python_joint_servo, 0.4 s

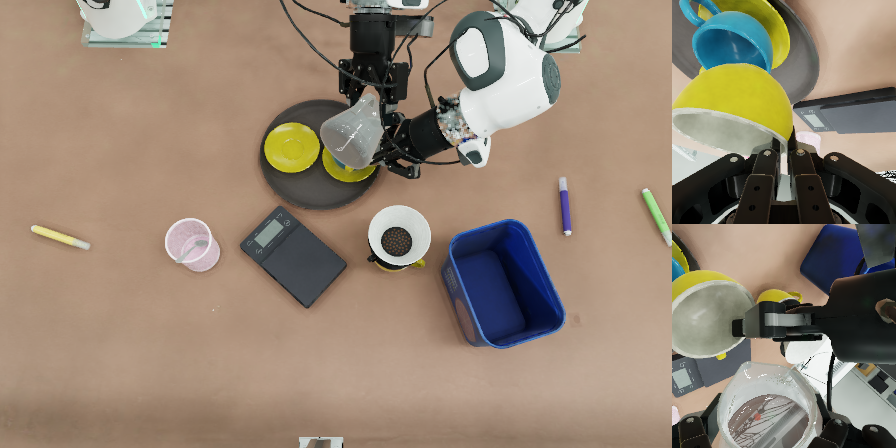R joints 100 30 -41 -102 -44 139 -34, 429 82 268, 76 1 -65, 48 66 58, 74. L joints -22 15 -14 -128 -73 149 -83, 451 98 163, 1 -66 -75, 94 26 -21, 7. Camera 880 28 1038, -32 -1 -95, -1 100 0
right.servo_j([1.748, 0.528, -0.708, -1.783, -0.772, 2.431, -0.591])
right.gripper.move(0.074)
left.servo_j([-0.390, 0.255, -0.241, -2.228, -1.279, 2.602, -1.446])
left.gripper.move(0.007)

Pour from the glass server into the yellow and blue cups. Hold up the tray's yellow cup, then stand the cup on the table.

right.servo_j([1.409, 0.356, -0.475, -1.906, -0.302, 2.688, -0.940])
right.gripper.move(0.034)
left.gripper.move(0.000)
